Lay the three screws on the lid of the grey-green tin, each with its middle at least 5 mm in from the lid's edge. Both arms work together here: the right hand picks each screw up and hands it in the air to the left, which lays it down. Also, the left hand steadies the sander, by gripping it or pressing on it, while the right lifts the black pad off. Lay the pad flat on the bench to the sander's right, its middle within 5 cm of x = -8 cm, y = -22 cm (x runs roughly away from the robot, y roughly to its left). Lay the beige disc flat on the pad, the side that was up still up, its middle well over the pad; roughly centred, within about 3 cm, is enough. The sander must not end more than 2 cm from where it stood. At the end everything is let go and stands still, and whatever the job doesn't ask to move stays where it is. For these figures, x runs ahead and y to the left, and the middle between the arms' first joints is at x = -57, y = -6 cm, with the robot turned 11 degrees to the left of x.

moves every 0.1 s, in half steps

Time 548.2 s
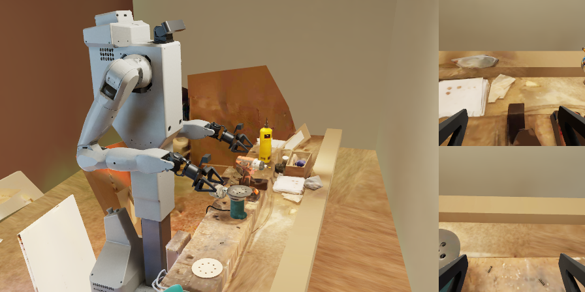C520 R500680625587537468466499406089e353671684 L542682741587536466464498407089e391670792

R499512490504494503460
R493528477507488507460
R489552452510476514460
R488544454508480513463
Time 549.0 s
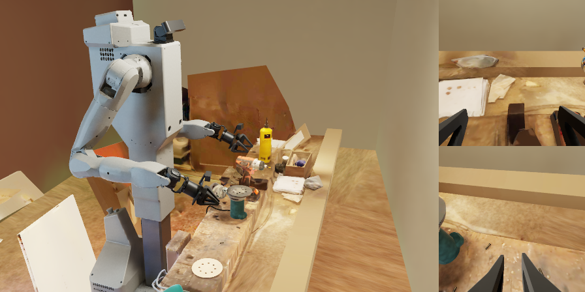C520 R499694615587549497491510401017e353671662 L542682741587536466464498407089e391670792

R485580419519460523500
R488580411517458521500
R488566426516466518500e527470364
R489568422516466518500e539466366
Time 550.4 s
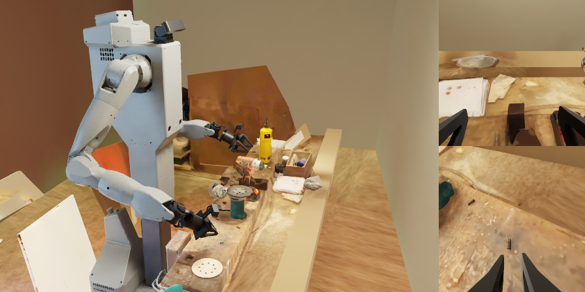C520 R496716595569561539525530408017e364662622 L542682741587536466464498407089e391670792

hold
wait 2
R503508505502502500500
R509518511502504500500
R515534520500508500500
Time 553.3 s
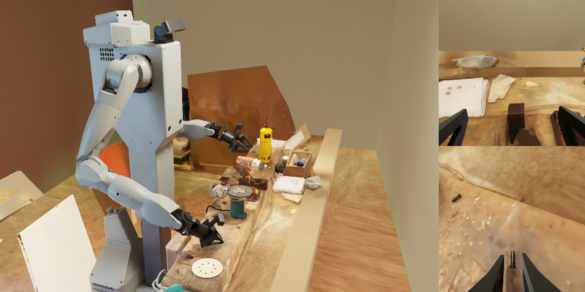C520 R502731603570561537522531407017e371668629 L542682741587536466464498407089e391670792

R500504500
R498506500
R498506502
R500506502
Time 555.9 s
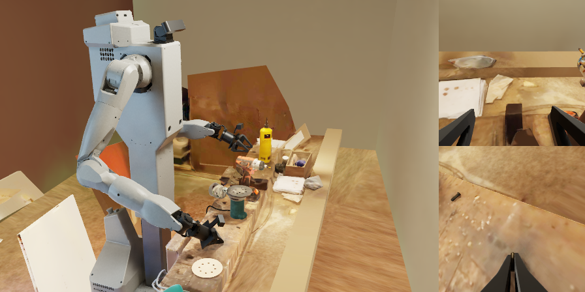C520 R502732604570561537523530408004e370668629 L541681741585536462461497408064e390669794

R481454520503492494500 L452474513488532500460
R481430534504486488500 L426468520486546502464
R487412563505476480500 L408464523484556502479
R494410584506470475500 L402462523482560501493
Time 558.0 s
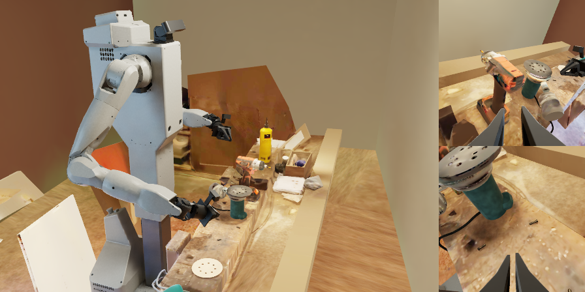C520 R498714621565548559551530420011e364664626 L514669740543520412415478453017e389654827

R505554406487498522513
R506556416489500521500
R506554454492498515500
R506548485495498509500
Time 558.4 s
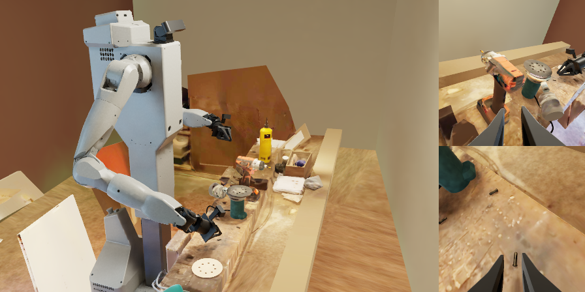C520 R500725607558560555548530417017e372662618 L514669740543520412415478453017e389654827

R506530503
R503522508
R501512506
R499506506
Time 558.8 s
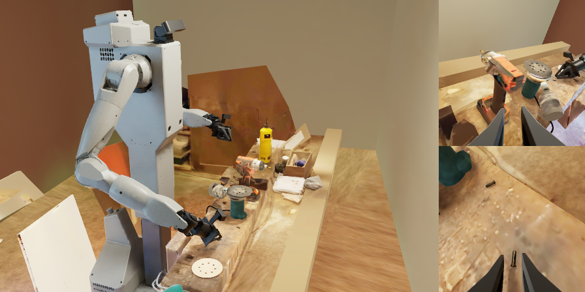C520 R500729608557561555548531418017e374663618 L514669740543520412415478453017e389654827

hold
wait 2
R497508504502504500500
R499514504502508500500
R499520506502512500500
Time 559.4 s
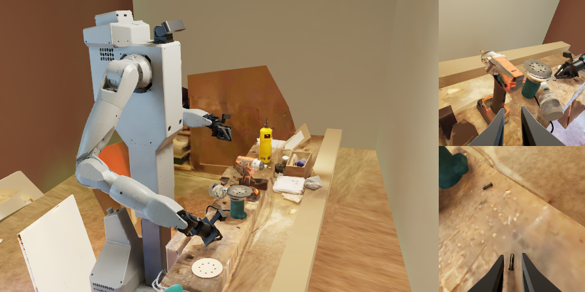C520 R501730608559561553545530416017e374664620 L514669740543520412415478453017e389654827

R495524509502512502500
R493516509502506502500
R495506507
hold
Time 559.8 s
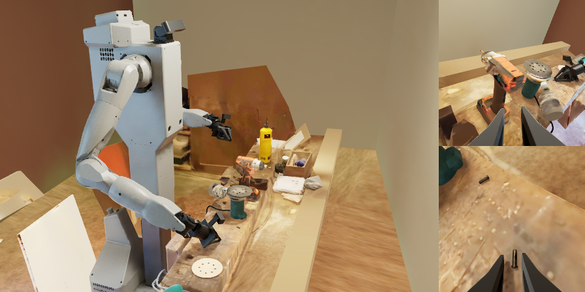C520 R499733609560561552542531415017e372665623 L514669740543520412415478453017e389654827

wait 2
R500500498
R502504498
R502506498500500500495
R500506498500500500495
R500504498500500500494
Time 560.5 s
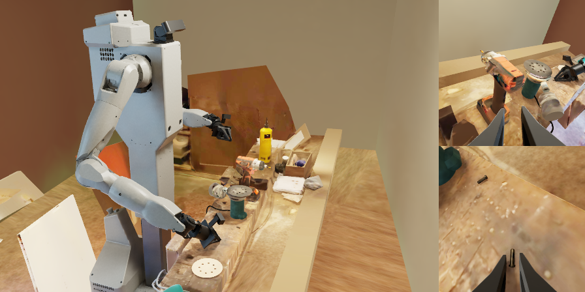C520 R499733609560561552541531415012e373665622 L514669740543520412415478453017e389654827

R500504500500500500495
R500504500500500500495
R500502500500500500495
R500502502500500500495
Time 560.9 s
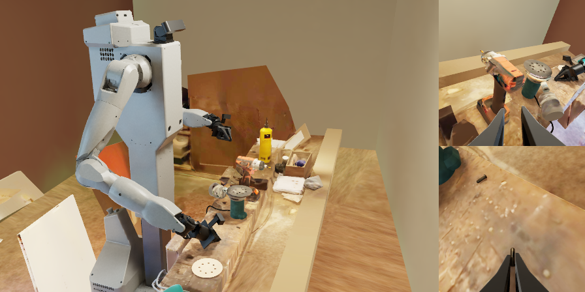C520 R499734608560561552541531415005e373665622 L514669740543520412415478453017e390654828

hold
R494488501 L491498491498508500500
R488474500500498500506 L484498482496514499500
R485442518501492492500 L472498454488534498500
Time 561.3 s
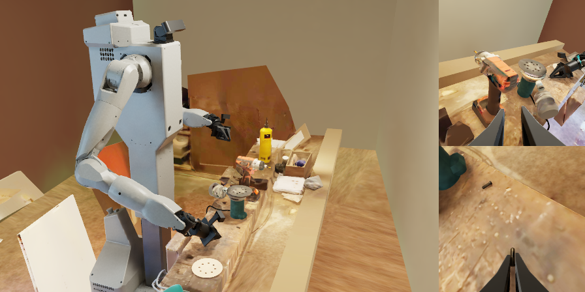C520 R500729610561560552543531415005e371665622 L511669738536518409411477460017e392655829

R479424535504488486500 L459500430482550497500
R485408575509478477500 L471496421482552496500
R492444559506484485500 L493492449491532495500
R498440574506480483500 L497492447488530496500
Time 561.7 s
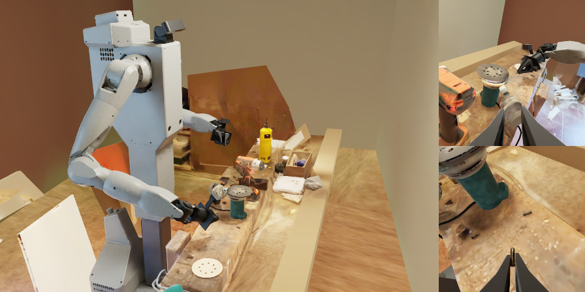C520 R498714620561549562556528422005e365663622 L505669725507509401403476491017e407659832

R498462546504488488500 L492496456490526499500
R500440573509480481500 L493500432490526499500
R501462549506488487500 L506496444494516497500
R504442575509480481500 L504492428492518497500
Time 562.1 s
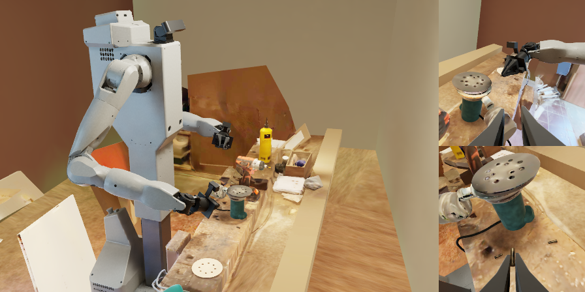C520 R498705631559541570566525429005e364663623 L503670715492504400403476507017e417663829

R503462551506488487500 L502496442494514497500
R504440573509482481500 L508500412496510497500
R506420598510474473500 L513500379
R509396622513468465500 L512498370e540548403
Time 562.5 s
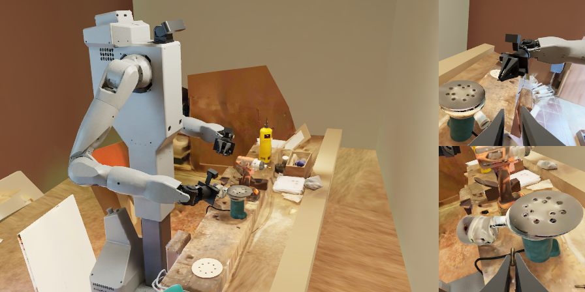C520 R498693648552527581580518442005e365664626 L503672695484503401404477515017e426670818

R510394631515468464500 L512488387
R513400611513472467500 L511488433
R513410597510474471500 L505494462
R511436564507482479500 L502500486
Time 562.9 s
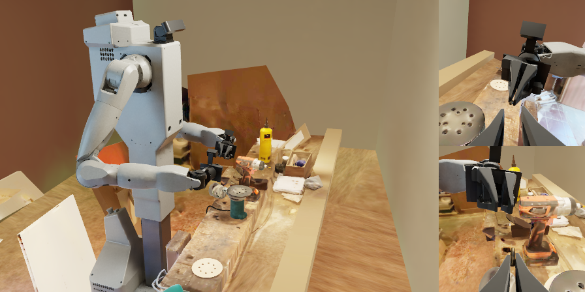C520 R500675671539510592592504461005e370668630 L504670682485500401403479515017e430675807

R508456542506490485500 L501502494
R504480517503496494500
R499494506
hold
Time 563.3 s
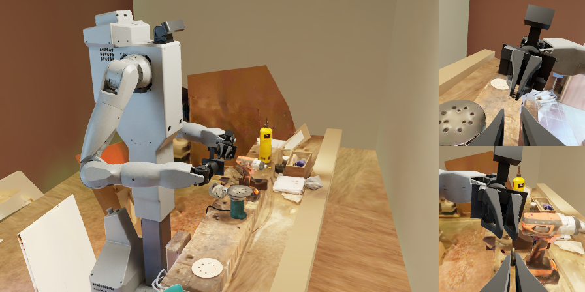C520 R501671674537507593593500463005e373669631 L504670682485501401403478515017e430675806

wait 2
L497500490
L495498481
L494498473
L495494467
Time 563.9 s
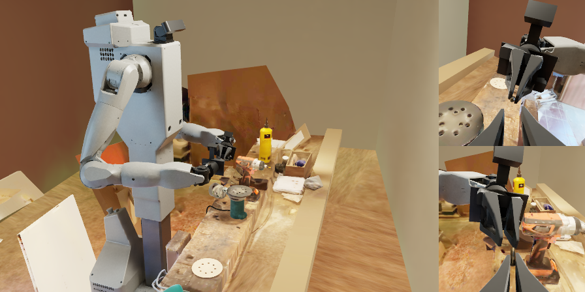C520 R501671674537507593593500463005e373669631 L503671679485502401404478515017e430676805

L496494471
L499494480
L501498490
L503500496
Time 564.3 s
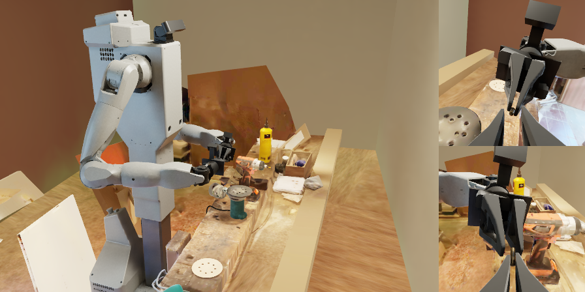C520 R501671674537507593593500463005e373669631 L502670676485501401404478515017e430676802

hold
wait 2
L500498498500500500495
L500498498500500500495
L500498498500500500492
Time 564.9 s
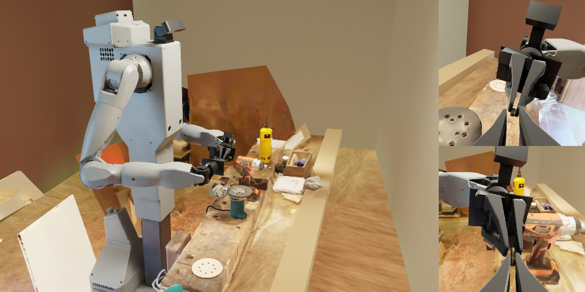C520 R501671674537507593593500463005e373669631 L502670675485501401404478515010e430676802

L500500498500500500494
L500500500500500500495
hold
hold
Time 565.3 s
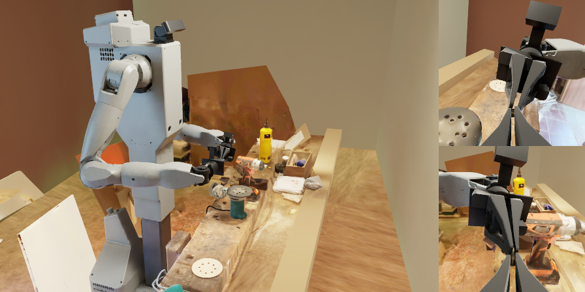C520 R501671674537507593593500463005e373669631 L502670675485501401404478515003e430676802

hold
R500500500500500500514 L500500500500500500505
R500498500500500500514
R500500500500500500509
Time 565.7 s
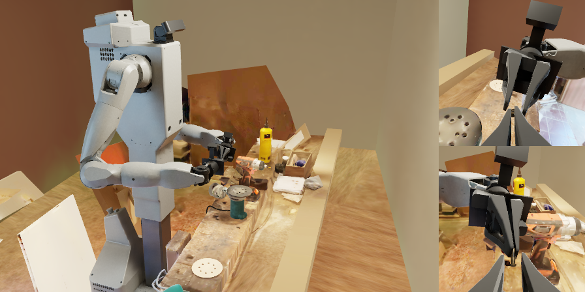C520 R501671674537507593593500463017e373669631 L502670675485501401404478515003e430676802

hold
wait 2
R497500492500500500495 L501500508
R494498485500500500495 L502500514
R490508472499506504504 L502500545
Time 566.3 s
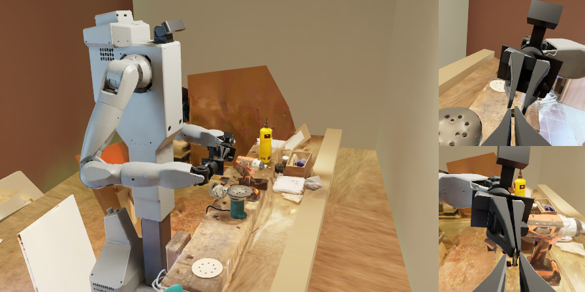C520 R501670674536506593593500464012e373669631 L502670675485501401404478515003e430676802

R486518458499514508506 L504498571
R482538457500530516500 L499500609
R483556465503542523500 L492502628
R479572479504550529500 L491504638506502499500
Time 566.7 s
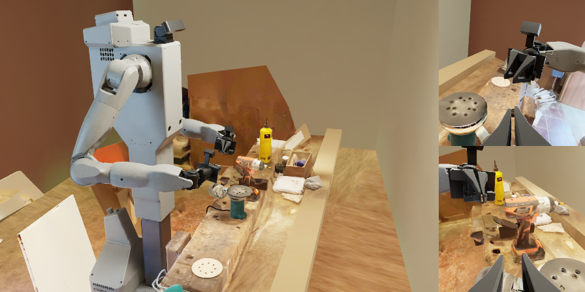C520 R499677663557511581581509442017e361667635 L504668697485501401403479514003e426671817

R482582487503554533500 L491508636511504495500
R481582489505558533500 L503516624522506487500
R484580486506560531500 L514520613531506478500
R484578484506560531500 L526526599540508471500
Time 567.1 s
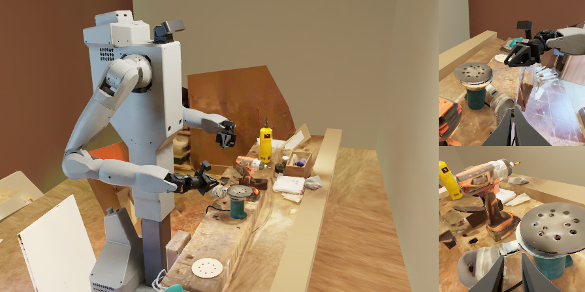C520 R497693658581526552546526415017e348667653 L506672721484519403402487514003e426660836

R488546496505534519500 L520516559529508480500
R491544495504534517500 L522518556534508476500
R495556477501546522500 L529522567541510469500
R494542483501538518500 L525516552532508476500
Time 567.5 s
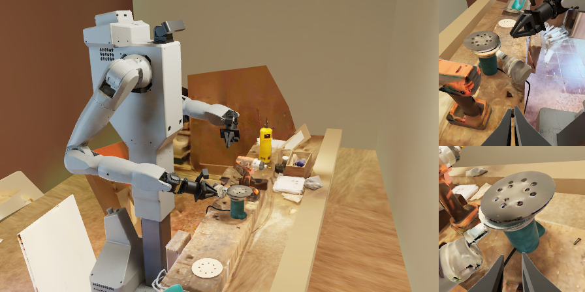C520 R497703654589537528516531406017e345667669 L512675733484545412402502518003e434651847

R489546505505532519500 L532516563536508477500
R493536491502528514500 L519512539522504485500
R495540481502536516500 L523520554531506478500
R495532493502526512500 L515512536522504485500
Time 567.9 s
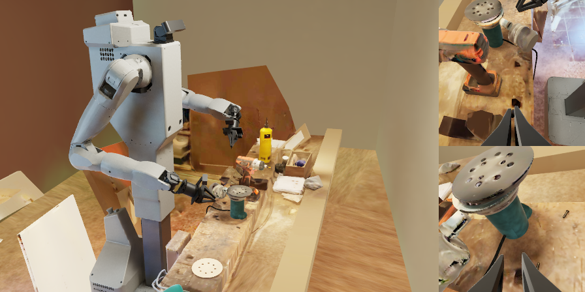C520 R495710653588546513496534406017e346667682 L516678741489560421403510522003e439644853

R493548489503538519500 L526518556534508476500
R496564487503542523500 L536522574543510468500
R498578486503546525500 L544528591554510461500
R508568503506530515500 L540532590556510463500
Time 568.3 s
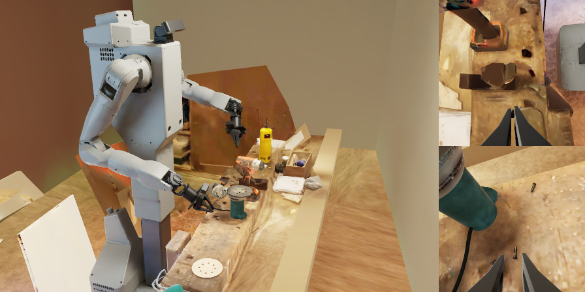C520 R493724650580559489464532412017e352668698 L526684757504585447409525533003e447630863

R517552506503516507500e523512493 L535538584554512463500
R516532500500506502500e502514456 L522552574554512463500
R508522487 L509568568553512465500
R500512484 L502576559551512465500
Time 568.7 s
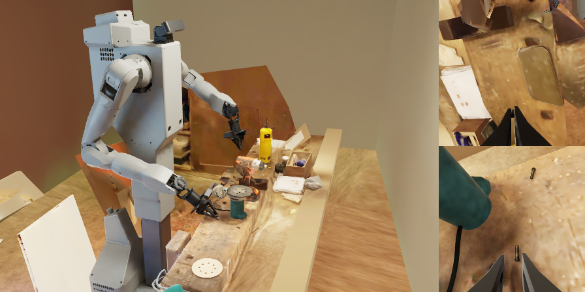C520 R496730651578561486459532414017e355669696 L530696773526595482421532552003e454619868

R501504496 L507576551552510463500
Re488502468 L514574544545508464500
Re487502462 L520574543543508464500
R499500494 L516570529532504474500
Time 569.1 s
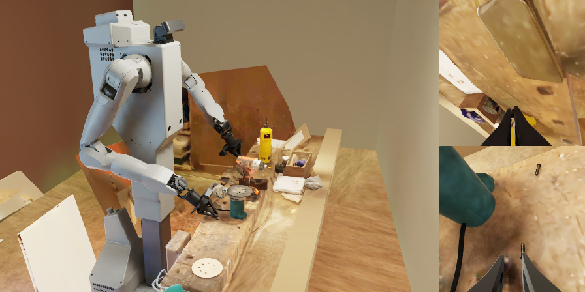C520 R496730653578561487460533414017e354669693 L531710782547588507432531567003e456622866

R498500486 L508566515518502484500
L510544503507500491500
R503500508e491502475 L506526501
Re493502477 L502512500
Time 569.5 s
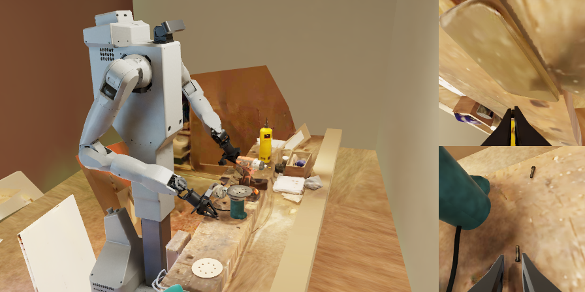C520 R496730652578561486459532414017e353670691 L530722783552584515434529569003e452631861

R499500494 L504502501
R499500494 L504498499
hold
R501500504
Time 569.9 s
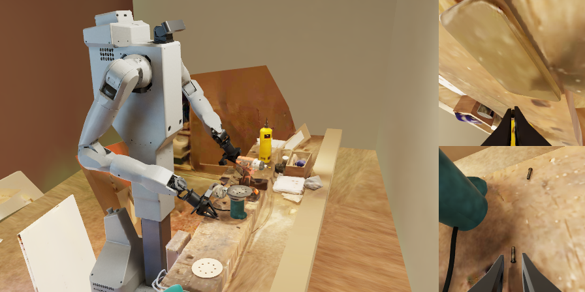C520 R496730651578561485459531414017e353670690 L531722783552584515434529569003e453631861

hold
hold
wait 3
R502504500 L502516500
R504510501500498500500 L504534501
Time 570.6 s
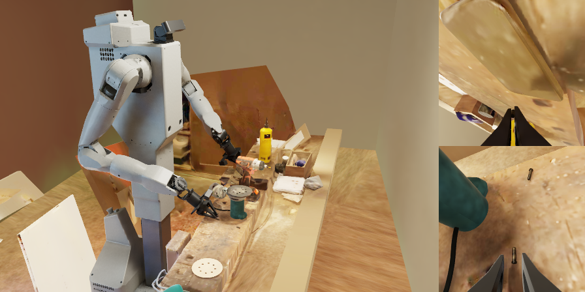C520 R496730650578561485459531414017e353670689 L531722783553583514434530569003e453631861

R508514501500496500500 L504536501
R506514499500494500500 L494532497
R504506499 L496516497
hold
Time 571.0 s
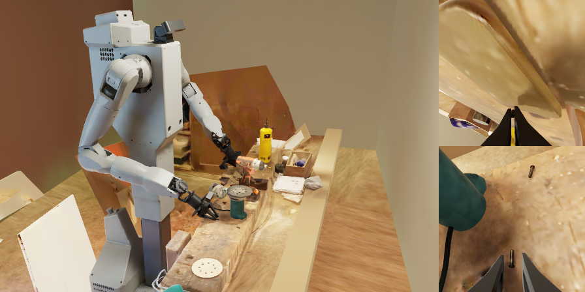C520 R497733650578561487461531413017e354671687 L532728784553584515434529569003e451635859

hold
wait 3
R502502502
R502504502
R501506504 L500500500500500500515
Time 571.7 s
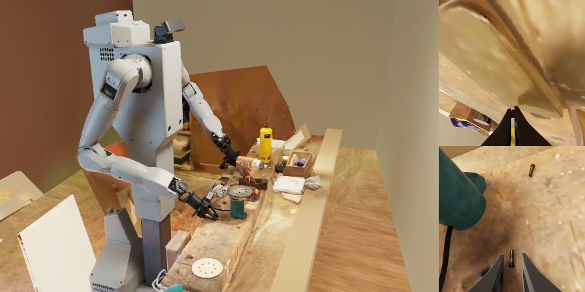C520 R497733650578561487461531413017e354671687 L532728784553583515434529569005e451635859

R502504502 L500500500500500500515
R502506502500500500495 L498500500500500500510
R502506502500500502495
R500506502500500502494
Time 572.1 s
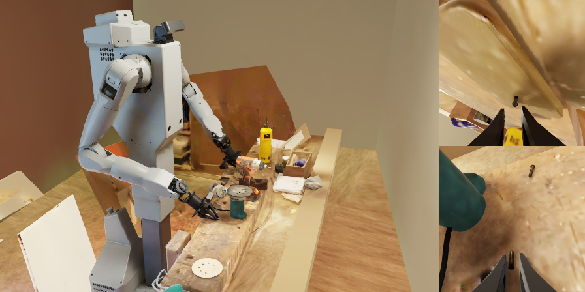C520 R498733650578561487461531413013e354671687 L532728784553583515434529569016e451635859

R500506502500500502495e499502490
R500506502500500500495e497500490
R500504502500500500495
R498504500
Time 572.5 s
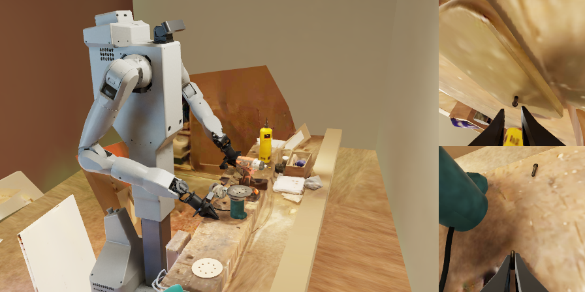C520 R498733651579560487462532413005e354671686 L532728784553583515434529569016e452635859

R498504500
R498504500
R498504500500500502506
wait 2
R494496501 L500486500500500502500
R492488503 L500474498497500504500
R487470504500496498500 L498446488486498510500
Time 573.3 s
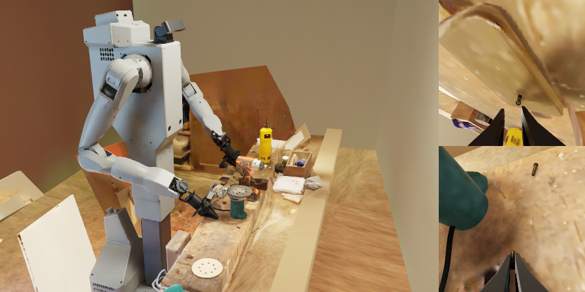C520 R498733651578561487461531413005e354671686 L531726782552585514434529569016e452634859

R487456506499492494500 L502422484480496515500
R483442508499482490500 L497410475468494524500
R483434506498474486500 L493410467459492531500
R488430502497468481500 L487410462454492538500
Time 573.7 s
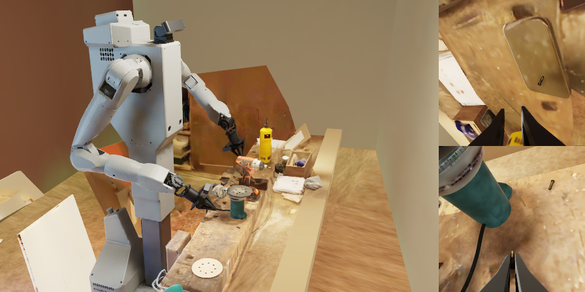C520 R495721654583555499477534409005e347668678 L533706776534594492423533555016e455622866

R492434497497464479500 L483414461454492540500
R498432498495460477500 L480420455452492540500
R500430498495458477500 L476428452452492540500
R503432507495458477500 L462446440452490542500
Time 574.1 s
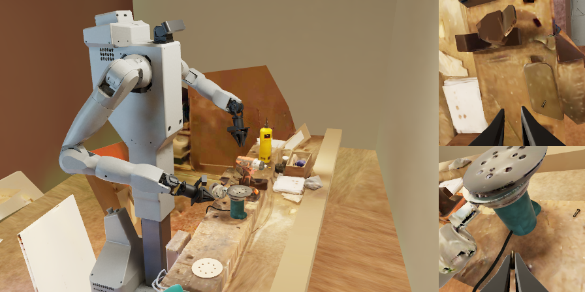C520 R494711655587544520504535406005e341665662 L532689768514592465414529542016e456617868

R507436509495458477500 L453456429450488541500
R514434516495458475500 L455466419450488539500
R517434521496456473500 L458468413450488537500
R516436529497456475500 L463464408448486537500
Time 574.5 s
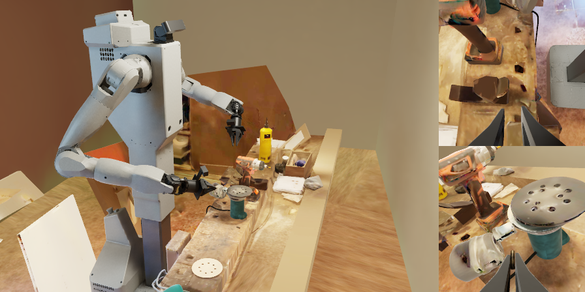C520 R495698660582529549541529414005e344662643 L520681750491572432404512526016e447632862

R516440527497458477500 L455466407446488539500
R517438525495458475500 L455470407446488539500
R519436525496458473500 L456470409448488539500
R519436525498458473500 L460468412450488537500
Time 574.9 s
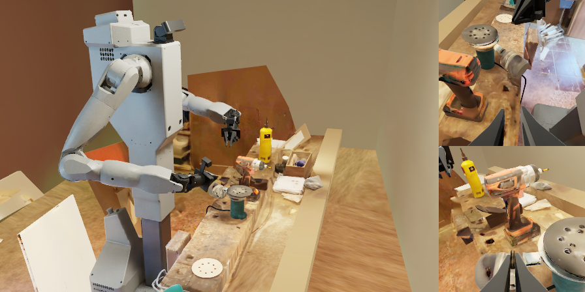C520 R497687666567517572569520431005e352662631 L510675732481540410402492517016e437647850

R514460512498476484500 L476476444469492522500
R514460512498478484500 L475478446469492522500
R504474513499484490500 L481484461477496517500
R505466521498474488500 L482482439473494520500
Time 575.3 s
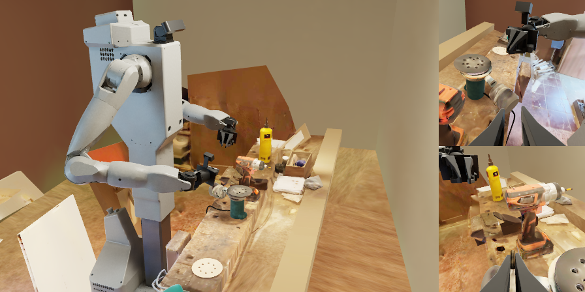C520 R498681670556512582581514443005e361663625 L506671722481519404403481516017e430657840

R513448522497468479500 L476482412468492524500
R516446518497468477500 L484482383471492520500
R518452513499474482500 L494490370482496512500
R511470510500482488500 L512494370492498503500
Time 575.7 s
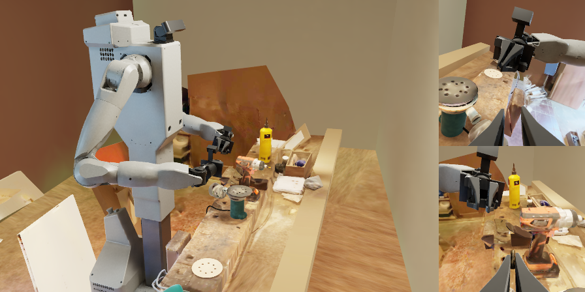C520 R501672673540508591592502460005e370664621 L501671699482501402406471516017e427668823

R505480509499488492500 L518492375
R499490506499494496500 L517494397
R499494504 L510494415
R500496502 L504496446
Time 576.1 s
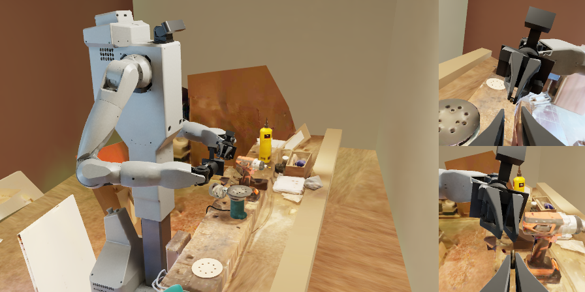C520 R501671674537507593593501463005e373664620 L503670681483500401405473516017e432674809

R498496502 L502498470
R498496502 L501498490
R498498502
hold
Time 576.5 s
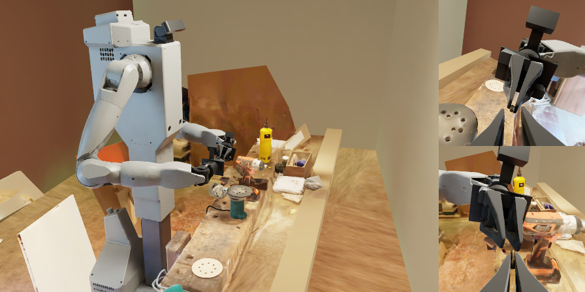C520 R501671674537507593593501463005e373664620 L502670678483500401405472516017e433675806

hold
L499506496
L497510492
L500508488
